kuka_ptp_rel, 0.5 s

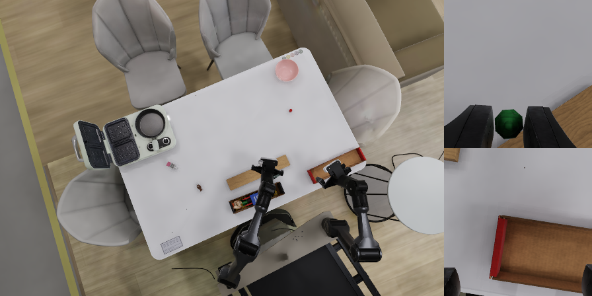R joints -24 67 -54 15 61 -38, 254 -349 162, 37 7 -93, 17 -99 0, 75. L joints -46 126 -114 8 40 -14, 428 -113 136, 53 -39 -75, -59 -81 0, 16. Camera 401 135 1497, 13 -5 -99, -42 -91 -1

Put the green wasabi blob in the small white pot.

R: GRIP(75.9)
L: PTP_REL {A1 3.98, A2 -3.87, A3 7.12, A4 5.41, A5 -2.38, A6 -7.80}
L: GRIP(11.4)
